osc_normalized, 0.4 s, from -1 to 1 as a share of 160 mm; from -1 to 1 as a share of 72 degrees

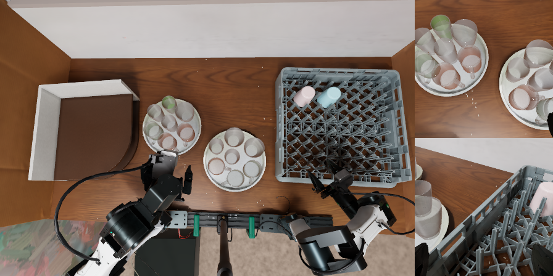R 215 -334 207, 83 50 -25, 52 -85 0, 72. L 196 152 370, 66 -11 -75, -16 -99 0, 94. Camera 146 7 1042, 20 7 -98, 3 -100 -6

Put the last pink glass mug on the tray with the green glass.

done
